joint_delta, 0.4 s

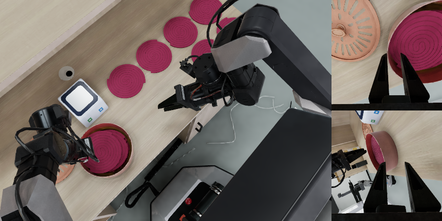R joints 21 132 -19 -89 22 67, 345 -134 98, 56 63 -53, -36 -39 -85, 26. L joints -25 140 -112 40 5 10, 440 120 81, 13 -8 -99, -55 -83 -1, 17. Camera 171 62 856, 21 -24 -95, -75 -66 0

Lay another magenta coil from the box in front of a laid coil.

R568521425530479513499 L515518496491494512498
